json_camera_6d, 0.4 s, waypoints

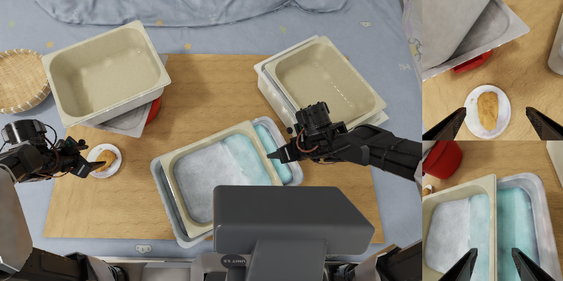R 193 39 622, -43 19 88, 84 -26 47, 41. L -354 45 627, 19 -4 98, 77 62 -13, 69. Camera 763, 0 -29 -96
{"right": {"position": [0.193, 0.039, 0.622], "rotation": [-0.320, -0.946, 0.046, 0.842, -0.262, 0.472], "gripper": 0.041}, "left": {"position": [-0.354, 0.045, 0.627], "rotation": [0.603, -0.784, -0.151, 0.774, 0.620, -0.127], "gripper": 0.069}}

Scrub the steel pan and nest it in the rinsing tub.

{"right": {"position": [0.193, 0.039, 0.622], "rotation": [-0.324, -0.945, 0.044, 0.840, -0.266, 0.474], "gripper": 0.042}, "left": {"position": [-0.349, 0.059, 0.634], "rotation": [0.585, -0.802, -0.123, 0.782, 0.598, -0.178], "gripper": 0.071}}
